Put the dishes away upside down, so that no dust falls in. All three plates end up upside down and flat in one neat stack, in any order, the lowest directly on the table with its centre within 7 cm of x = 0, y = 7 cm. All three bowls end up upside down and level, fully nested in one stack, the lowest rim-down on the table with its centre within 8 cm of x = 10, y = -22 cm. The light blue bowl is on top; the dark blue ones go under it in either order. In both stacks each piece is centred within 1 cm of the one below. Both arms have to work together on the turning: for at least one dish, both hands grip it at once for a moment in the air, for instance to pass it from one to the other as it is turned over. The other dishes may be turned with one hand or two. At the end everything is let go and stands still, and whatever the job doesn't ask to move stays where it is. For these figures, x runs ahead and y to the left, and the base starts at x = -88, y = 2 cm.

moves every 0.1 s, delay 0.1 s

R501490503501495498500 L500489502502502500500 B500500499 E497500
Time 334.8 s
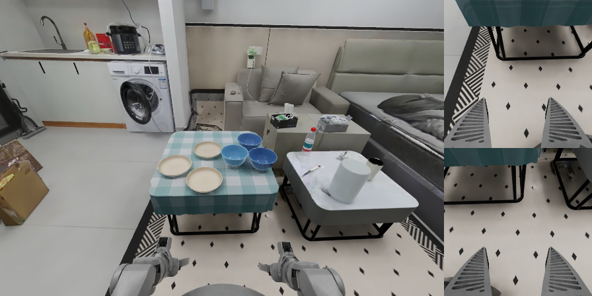C533 R558715348501589546600497504119e552608230 L449717346505585553600495498119e435608230 E500533

R503480506501490495500 L500478505504503499500
R508460510502479490484 L501459508507507498486
R511444514504470486484 L502443511509509498486
R517435518506465482482 L500433513511510498482
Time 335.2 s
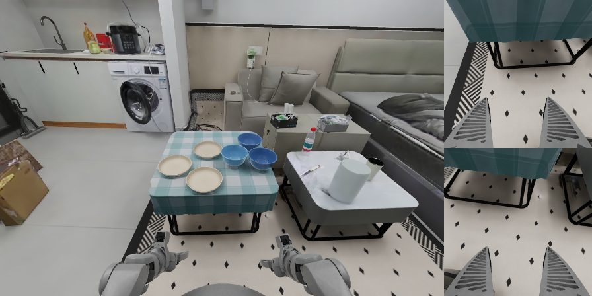C533 R557699352497587549594486531102e566607230 L449701351512579560599494489103e430606226 E500533

R518434518506464480490 L501431513511511497489
R519433520506463480483 L500431512511512498483
R519433521506462480489 L500430513512512498489
R518432523507462480484 L501430514512511498483
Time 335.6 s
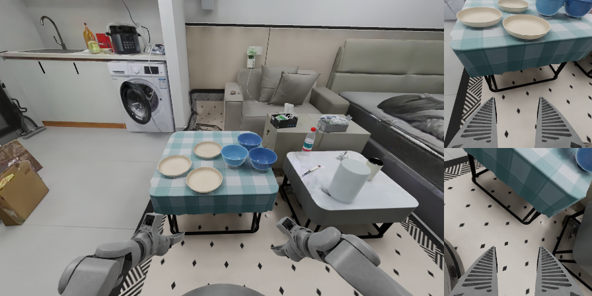C533 R560674358491584553560462570079e598596236 L450673358525567569596493472079e419602221 E500533

R516433522507462480489 L502429515512511498489
R514433521506461480483 L503428515512512498484
R514431522506461481489 L503428515512512498489
R513431522507463482483 L503429516512511498484
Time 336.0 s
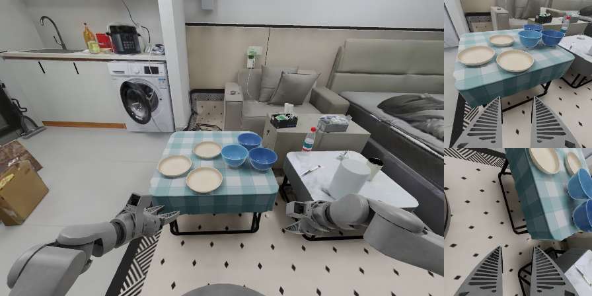C533 R564647365483582554505446584055e621574246 L450644364539554574590495456055e410597221 E500533

R513437517505466482489e517455513 L503430517512510498490
R510457509502475487491e505482508 L503448512509508498491
R506473505501484492500 L502464509506506499500
R503487502501492496500 L501482505503503499500
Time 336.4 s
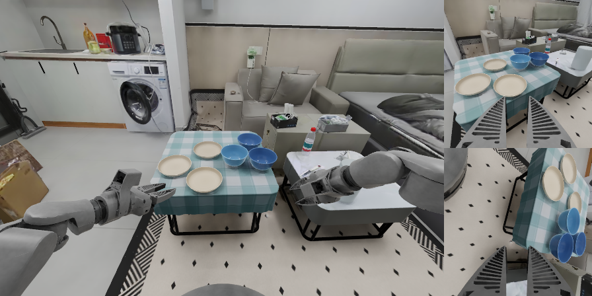C533 R567629369478583551465445576040e628560251 L451623369549544575584499446040e404595224 E500533

R502493503501498498500e499502501 L500492503
Re498506499 L501498500
hold
hold
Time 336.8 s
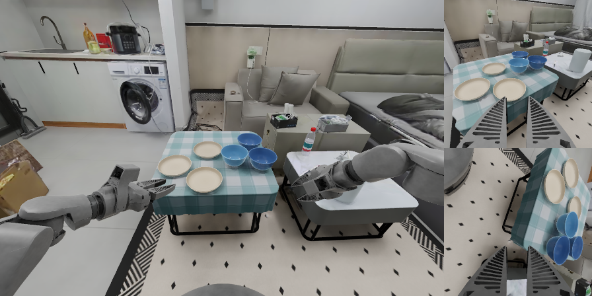C533 R568627370479583551463445574040e628559252 L451622370549543576584499446040e403594225 E500533

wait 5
B505500499
B510500499
B515500500
B519500500
B521500500
B522500500
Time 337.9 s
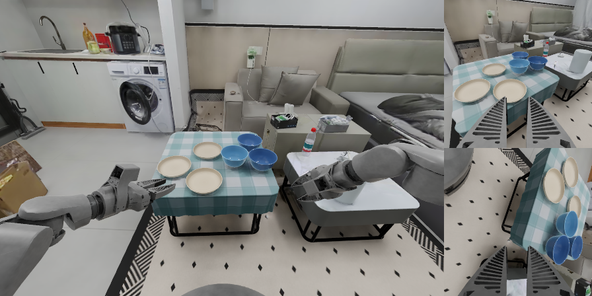C533 R573628371479583551463445575040e632561253 L456623371550543576584499445040e408596226 E500533

B522499500
B522499500
B522499500
B522499500
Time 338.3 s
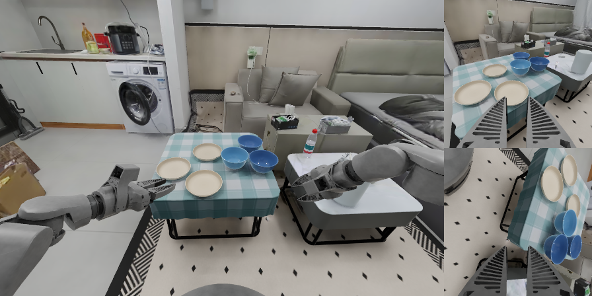C533 R571627373479583551463445575040e631559255 L454621373550543575584499445040e406594228 E500533

B522499500
B522499500
B522499500
B522499500
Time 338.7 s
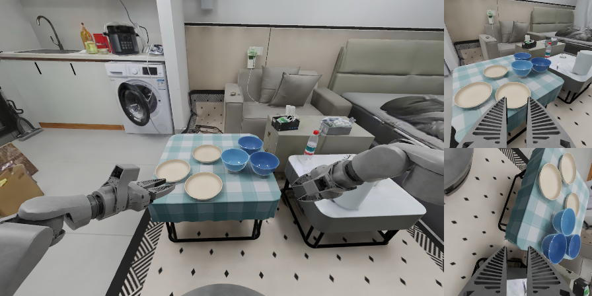C533 R568627367479583552463445575040e627560249 L452622368550543575583499445040e402595224 E500533

B522499500
B522499500
B523499500
B523499500
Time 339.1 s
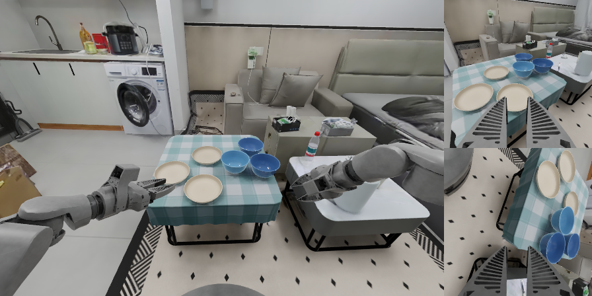C533 R573627371479583551463445575040e632560254 L456622372550543575584499445040e407594227 E500533

B523499500
B522499500
B522499499
B522499500
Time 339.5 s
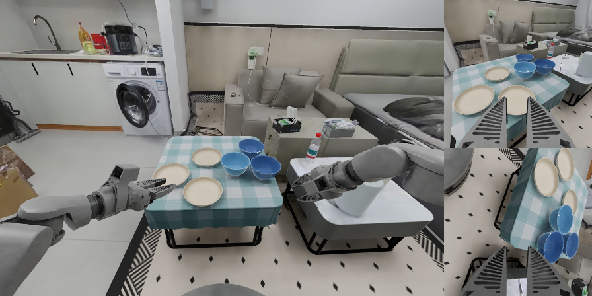C533 R570627370480583552464445575040e628560252 L453622372551543575583499444040e403595227 E500533

B522499500
B522499500
B522499500
B522498500
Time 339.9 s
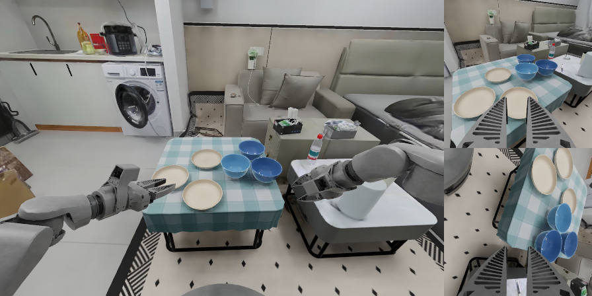C533 R571629371479583551463445575040e629561253 L454623371550543575583499445040e405596227 E500533

B522498500
B522498500
B522498500
B522498500
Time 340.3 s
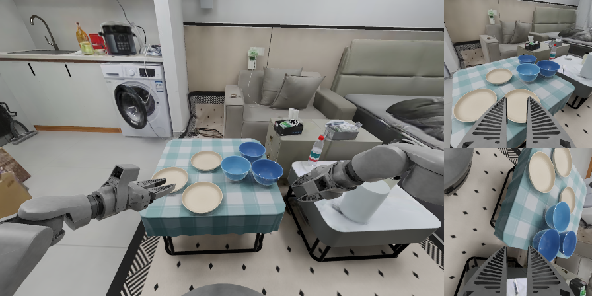C533 R572627371479583551462445574040e632559254 L455621370549543576584499446040e408594225 E500533

B522498500
B522498500
B522498500
B522498500
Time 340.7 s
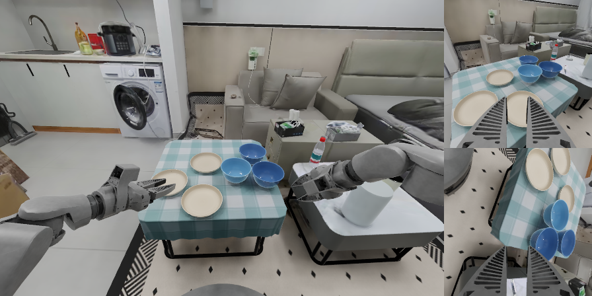C533 R569634367479583551463445575040e627567249 L452629368550543575583499445040e403601223 E500533

B522498500
B523498500
B523498500
B523498500
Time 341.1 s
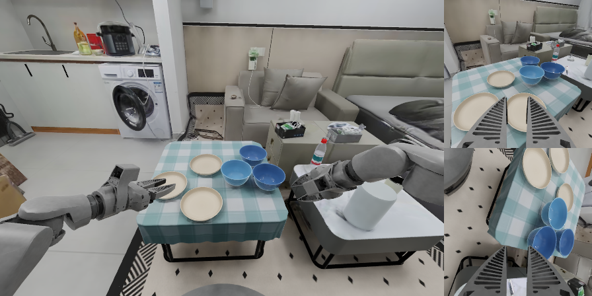C533 R574624369479583551463445574040e633557252 L457619369549543576584499446040e409591224 E500533

B522498500
B522498500
B522498500
B522498500
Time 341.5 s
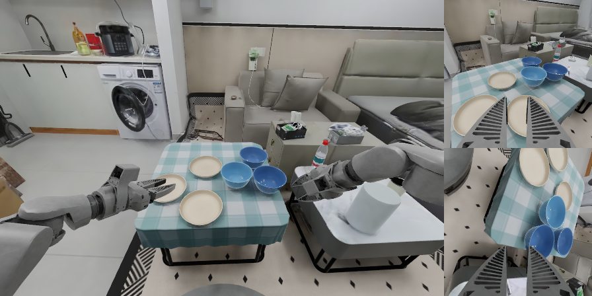C533 R571626369479583551463445575040e631559252 L455621370550543575584499445040e406593225 E500533

B522498500
B522497499
B522497500
B522497500
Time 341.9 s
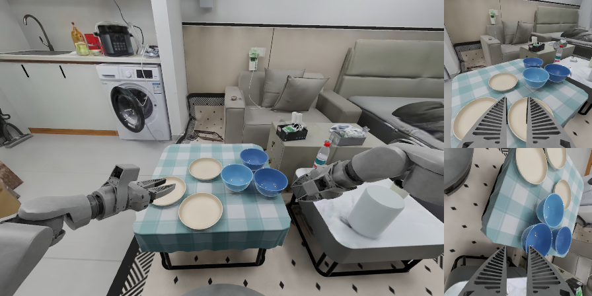C533 R572626370479583551463445575040e631559252 L455621370550543575584499445040e407594225 E500533

B522498500
B522498500
B522498500
B522498500
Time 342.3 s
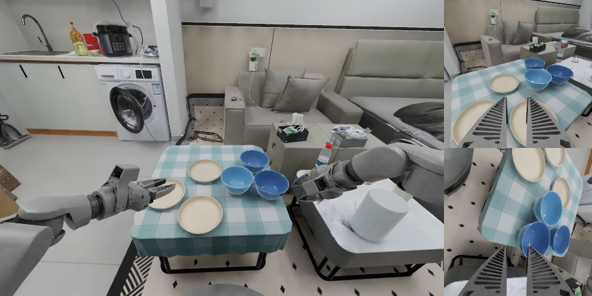C533 R571624372479583551463445575040e631557254 L455619372550543575584499445040e406591227 E500533

B522498500
B522498500
B522498500
B522497500
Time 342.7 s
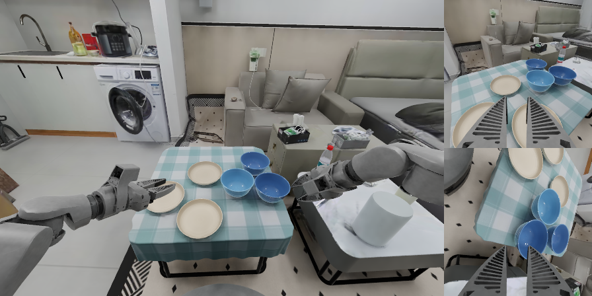C533 R572627369479583551463445575040e630559251 L455621370550543575583499445040e406594226 E500533

B523497500
B523497500
B523498500
B522498500
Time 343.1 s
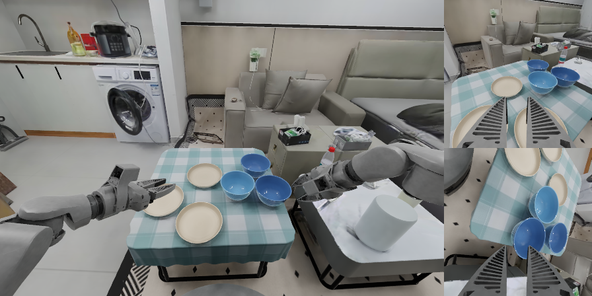C533 R569627374479583551463445574040e629560256 L452622373549543576584499446040e405595228 E500533

B522498500
B522498500
B522498500
B522498500
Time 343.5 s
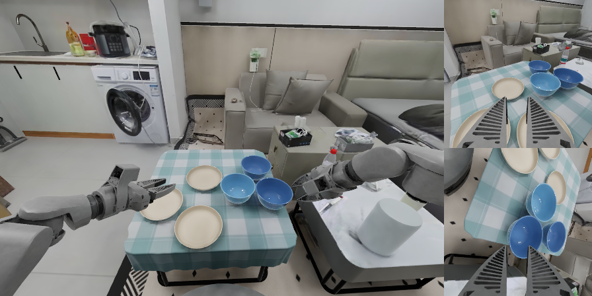C533 R570626374479583551463445575040e628559256 L453621375550543575584499445040e404594230 E500533

B522498499
B522497500
B522497500
B522497500
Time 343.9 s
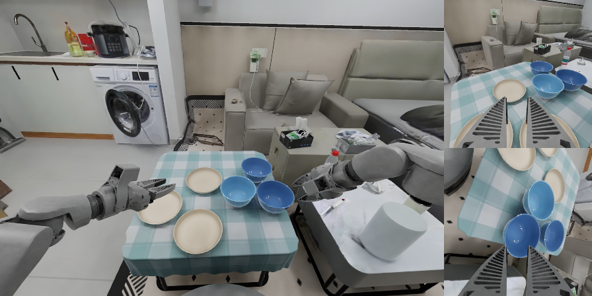C533 R574629369480583552464445575040e631562250 L457624371551543574583499444040e406597227 E500533

B517498500
B512498500
B508498500
B505498500
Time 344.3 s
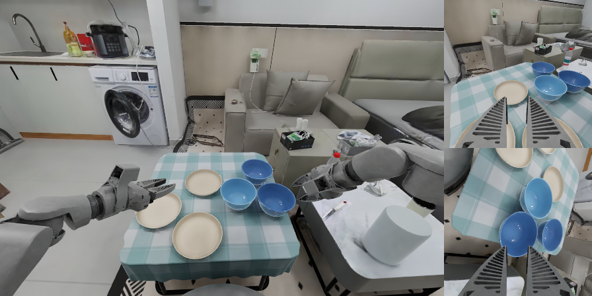C533 R568632370479583551463445575040e627565252 L451627370550543575584499445040e403600225 E500533

hold
hold
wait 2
R502509500499498500500 L502497503498499496507
R503517501497496499500 L505494505495499491507
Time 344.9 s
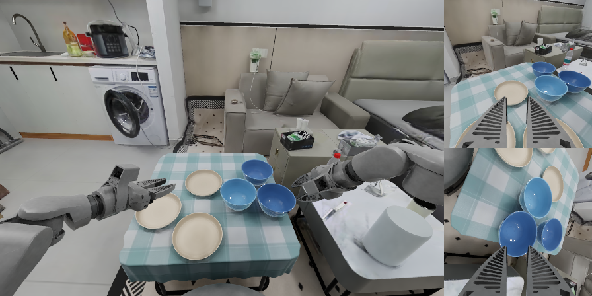C534 R572629367479584551463445575040e630562250 L455623368550543575584498445041e407596224 E500533

R506530503495493497493e488529512 L509487510489497480521
R508537508495491497493e482537518 L512481515484496472518
R502531508496492499495 L515477518482496468527
R502518507497495499500 L517474519482496466520
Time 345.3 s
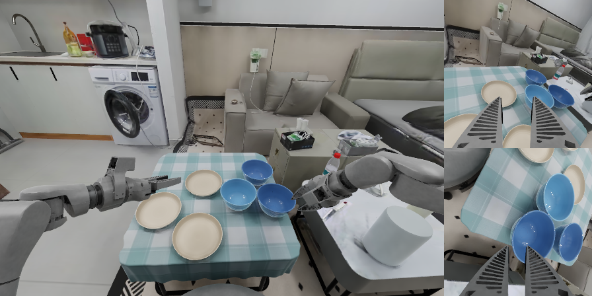C534 R575646366478589541453454575033e626571254 L462616371562537569578458453069e411600236 E500533

R501506505 L517475519481495466528
R500500504 L512476520477494462520e479483527
L512473521474494457527e488487531
L513468524471493453519e493490531
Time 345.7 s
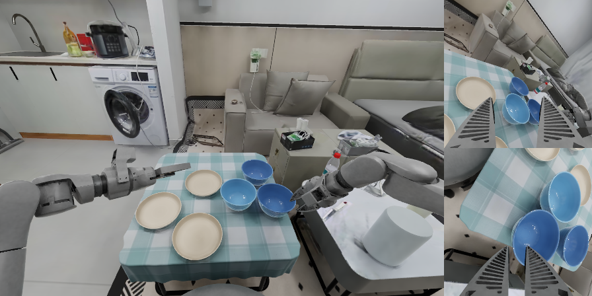C534 R575647368478589539451455575032e624574257 L469609375570527566560429465104e410599246 E500533

L510470522474494458516e491489524
L507475519477495464509e489488518
L500486514483496476505e491491511
L495498509490497488500
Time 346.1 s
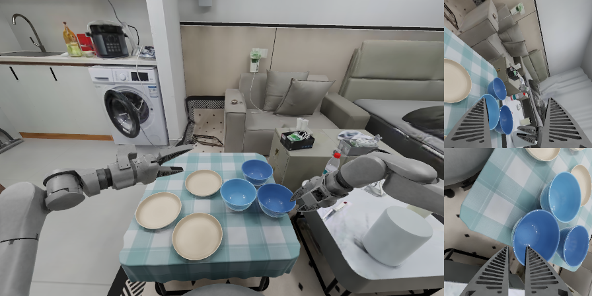C534 R575647368478589539451455575032e624574257 L474598380575513565529405485119e408597251 E500533

L496504504497499498500
L500502501
hold
hold
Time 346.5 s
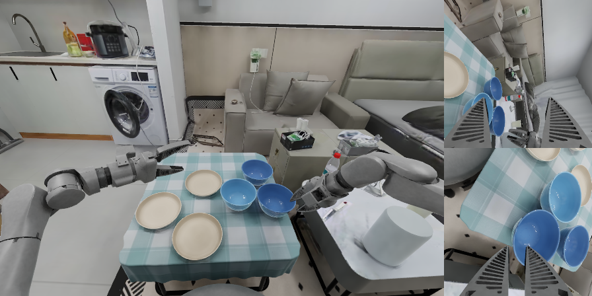C534 R575647368478589539451455575032e623575258 L473599382574513566527404488119e407596252 E500533

L501502499
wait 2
R499509502496500497500
R499519505492500495500
R494518514494500497500
R492519518497500498500e486506525
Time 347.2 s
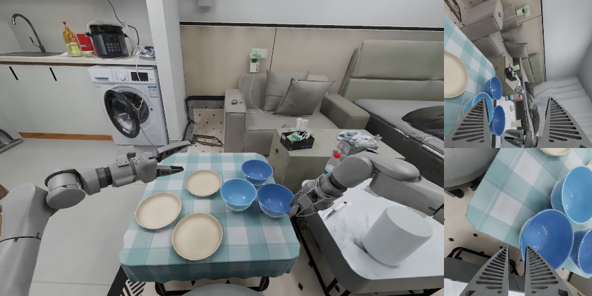C534 R576655368483594531448465578032e619578263 L473599381575513565527404488119e407596252 E500533

R493519513499500499493e493500516
R498510517502501500493
R500504511502501501472
R498501504501501501475
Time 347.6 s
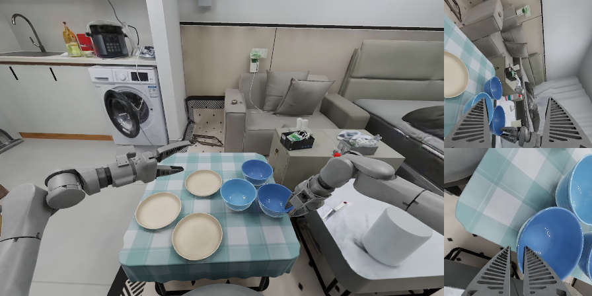C534 R574662371484594530448466578006e616580268 L473599381575513565527404488119e407596252 E500533

R499499501500500500494
R499499501
hold
hold
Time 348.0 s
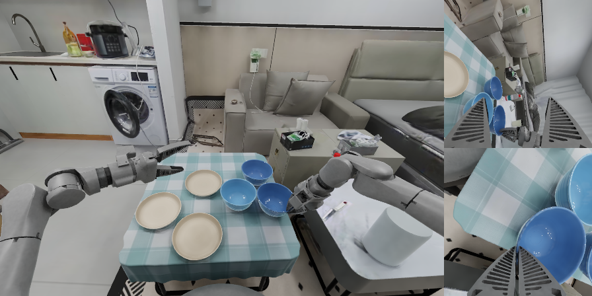C534 R573662371484594529448466578002e616580268 L473599381574513565527404488119e407596252 E500533

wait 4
R500489501502501502498
R500479501504501503498
R501457500508500505498 Le487491496
R501441497511500507498e533463471 Le483487495
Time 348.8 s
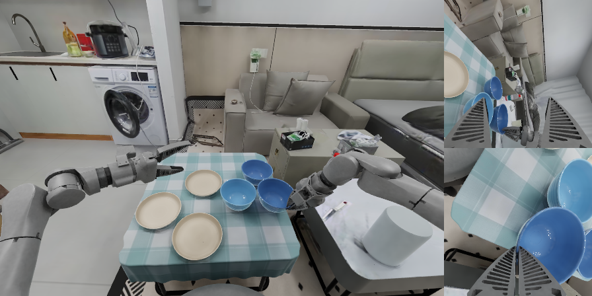C534 R572652373479591536450458576002e620575265 L474599381575513565527404488119e406595252 E500533

R493437493507504514498e529463472 L495500501
R484442489500507522498
R473460488492509529498
R467475487486510533498 Le484486496
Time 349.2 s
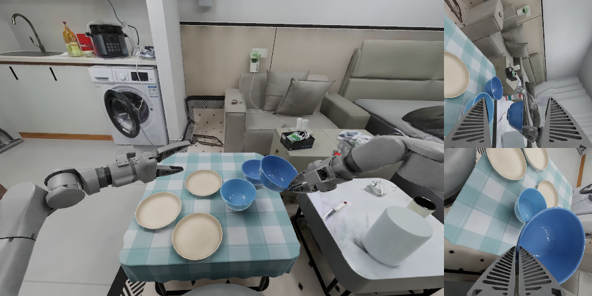C534 R565626371456580542473444578002e627568258 L473599381574513565528405488119e402592251 E500533

R464481490483511536498e484532502 Le482485495
R464484492482511536498e480538502 L496502501
R462489491481511538498
R464487493482511537498 L502500500
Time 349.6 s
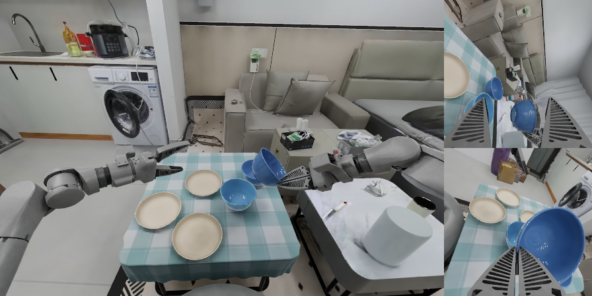C534 R551616369426558533512462592002e622577257 L472599382574513566527405488119e399590250 E500533

R466487493482511536498 L511502498500502499500e492492500
R466487492481511536498e483526485 L519503496500503499500e494493501
R465487492481511537498e480527480 L528506494500504500500
R465489492481511536498 L536507492500505500500
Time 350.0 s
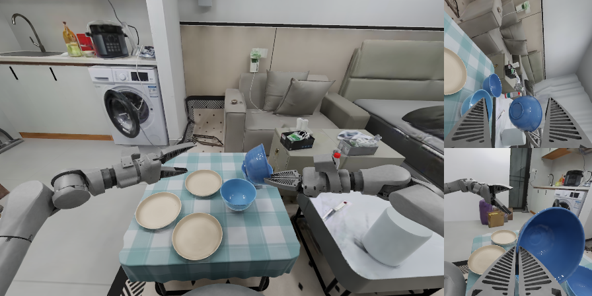C534 R538608368410522536537499593002e614588252 L480601379577513562526404488119e399589252 E500533

R463489491481510536498 L540507492500506500500
R462486490482510535498 L540506494501506500500
R471488492487508526498 L532504496501505500500
R480492493491505517498 L526502496501504499500
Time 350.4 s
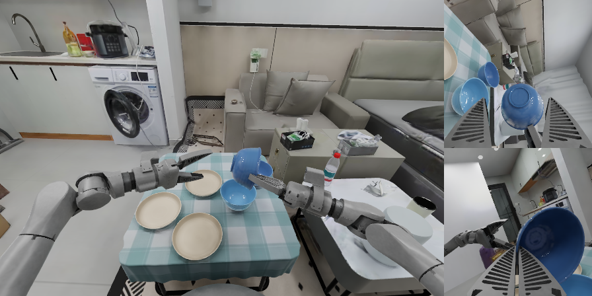C534 R525603365412491547541539583002e604598243 L495605376582513556525404486119e402591254 E500533

R491495497496502509498 L513500498e498497504
R497498498499501503498 L504500500e495496501
L498499502
hold
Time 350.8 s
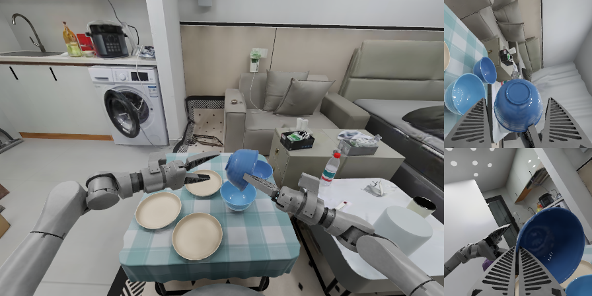C534 R523602365414487549539544580002e600601239 L499605375583513554524404485119e403591256 E500533

hold
hold
hold
hold
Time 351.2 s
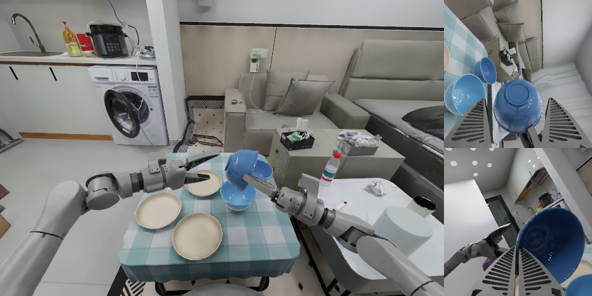C534 R523602364414487549539545580002e600601238 L499605375583512554524404485119e403591257 E500533

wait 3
L507501507500500500491
L513501514500500500491
L519501521500500500479
L524502525500500500485
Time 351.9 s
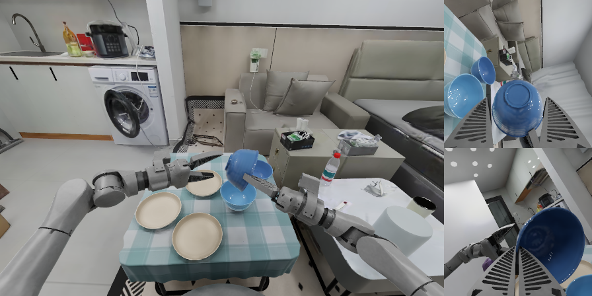C534 R523602365414487550539545580002e600601238 L504605379584512553524404485100e405592260 E500533

L521502518500499500489
L517500509
L509502503
L503501501
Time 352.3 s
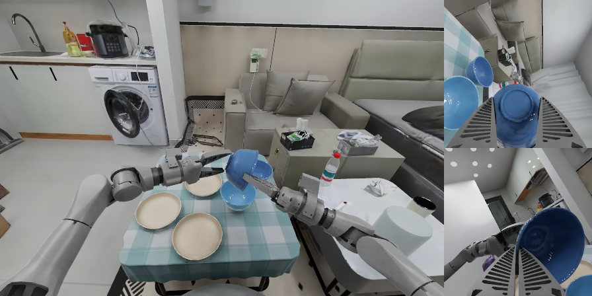C534 R523602365414487550539545580002e600601238 L511606383583512554523404485089e409593265 E500533

L499502502500500501460
L499502502500500501460
L499502501500500501460
L500502500500500501460
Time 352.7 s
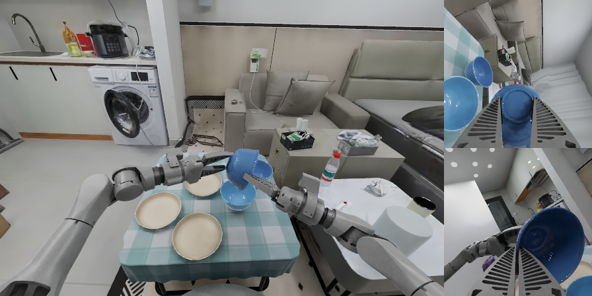C534 R523602365414486550539544580002e600601238 L511606384583512554524404485062e409593265 E500533

L500502500500500501460
L500502500500500500460
hold
hold
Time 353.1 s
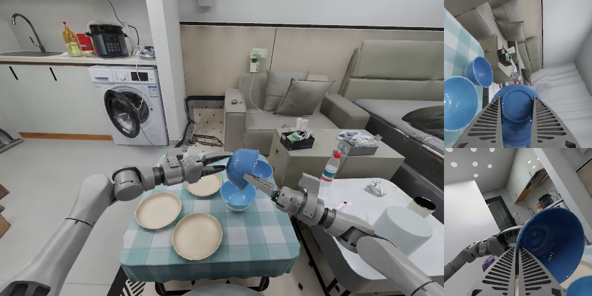C534 R523602365414486550539545580002e600601238 L511606384583512554524404485062e409593265 E500533

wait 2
R499501500500499500530
R499501500500499500530
R499501500500500500520
L500498500
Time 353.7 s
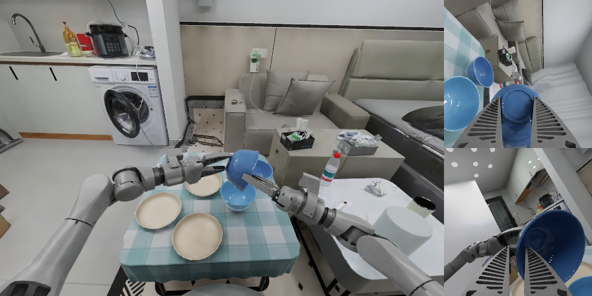C534 R523601365414486549539544581030e600601239 L511607384583513554524404485062e409593265 E500533

hold
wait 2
R508502495
R516503491
R536505483501500499500
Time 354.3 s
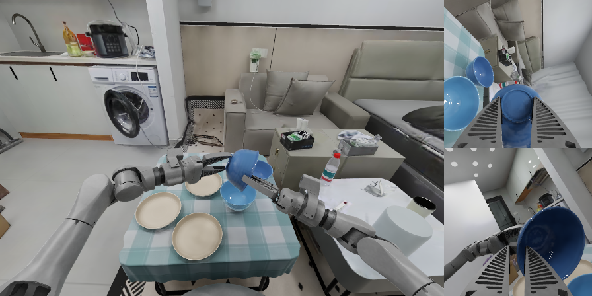C534 R525602363414486549539544581030e602600237 L511607384583512554524404485062e409593265 E500533

R551509477501499497500
R559512487505497484500 L509502501503502505490
R560512499510496472500 L518504503505503509490
R555507509514494466500 L536507506511507518490
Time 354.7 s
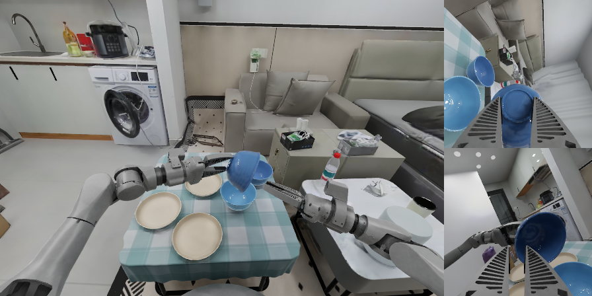C534 R546607357411501545543530585030e611592237 L514609384584516552529406482062e411592270 E500533

R549505514515493464500 L551510510516510526490
R546500517516493464500 L558505513519512529490
R544499517516493464500 L559502514520513530490
R543500516515493464500 L559502515520513531490
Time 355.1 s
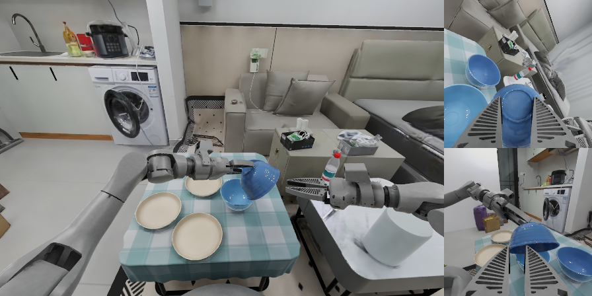C534 R561610361415533541541494591030e622580243 L533618385581536545555427459062e417586283 E500533

R543499516516493464500 L559502516520513531490
R541499515516493465500 L561500516520513530490
R540502513514493465500 L562500517520513530490
R540505512513493464500e503490500 L554508515517511525490
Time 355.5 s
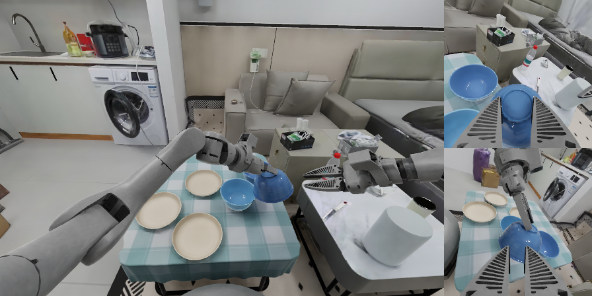C534 R581612369440565546516454587030e629566246 L558627390565562543568477431062e438571305 E500533

R540506511513492464500e499502498 L546516513514508520490
R539504513513494468500 L526528509508504510490
R539504513513494470500 L511534505503502502490
R528506508509495478500 L493542505
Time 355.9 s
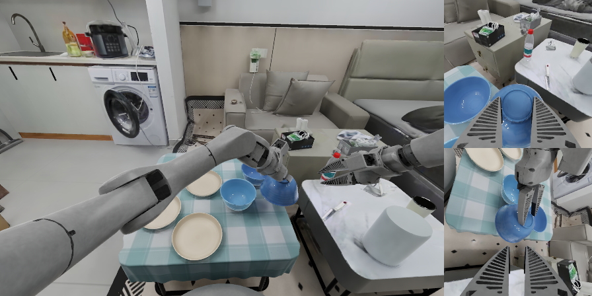C534 R599615375472578557481438576030e630564246 L569639394557568546565498424062e454563312 E500533

R517505503505496486500e496513498 L485545503
R507501502502498493500e494516502 L485539503e495518492
R498497502 L489533503e499516492
R498495502 L496525500
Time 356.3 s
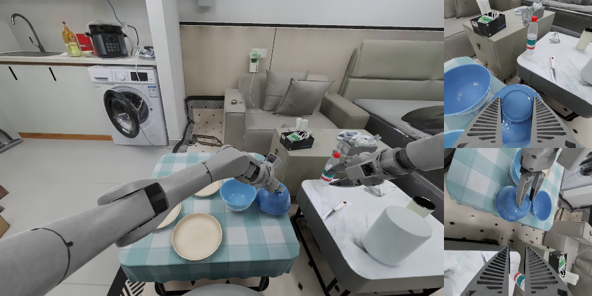C534 R603617375480578559470438572030e629566244 L564654395557568546565498424062e454567309 E500533

R500498500 L500519500
L501510500
Re498506502 L500503500
R500498501e498506502 L500500500501500500524
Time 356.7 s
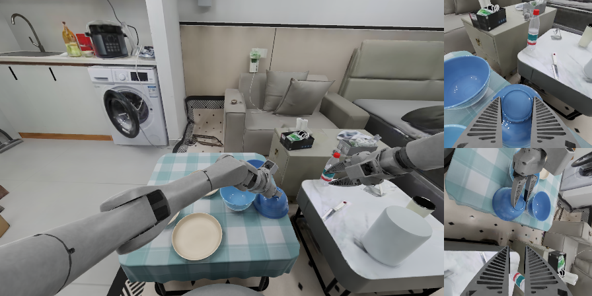C534 R603616375481578559470438573030e629567245 L564659395557568546565497424062e455569308 E500533

R498499501 L500500501501500500524
L499500502501500500522
L499500502501500500505
hold
